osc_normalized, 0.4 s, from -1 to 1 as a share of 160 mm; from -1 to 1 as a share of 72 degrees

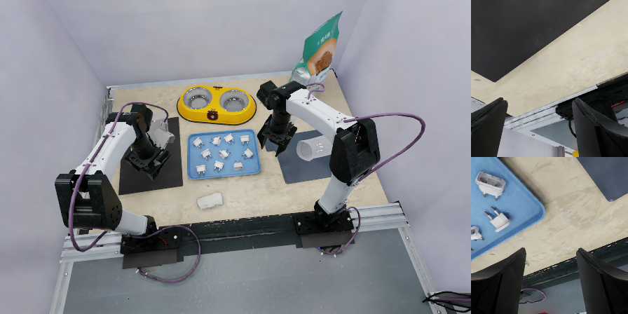R 251 -145 135, 2 1 -100, -60 -80 -2, 54. L 210 297 123, 0 1 -100, -62 -78 -1, 66. Camera -190 12 889, 49 -3 -87, -10 -99 -2

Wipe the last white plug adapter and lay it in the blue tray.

[0.002, -0.006, 0.000, 0.001, -0.001, -0.007, -0.28, -0.023, -0.012, -0.015, -0.001, 0.001, -0.013, -0.55]
